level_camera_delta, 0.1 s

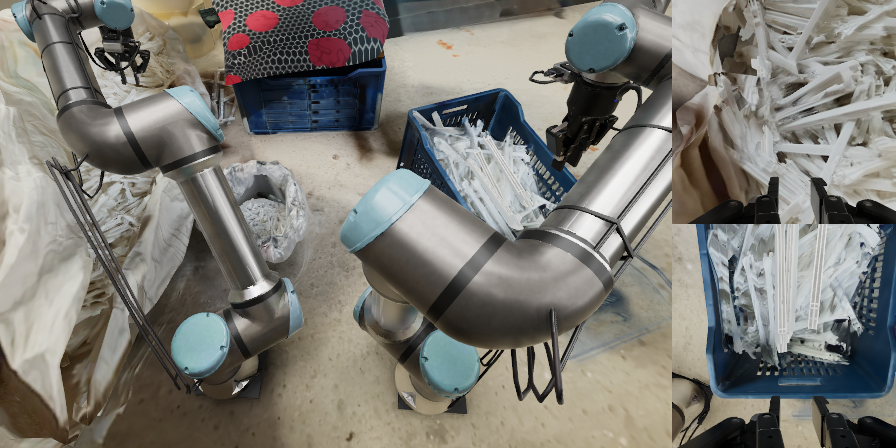R 454 555 483, 9 97 -23, 94 -1 33, 30. L -592 696 914, -19 98 -5, -96 -20 -20, 29. Camera 953, 0 85 52, 100 0 0

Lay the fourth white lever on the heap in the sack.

R500500500500500500499 L500499500500500500501
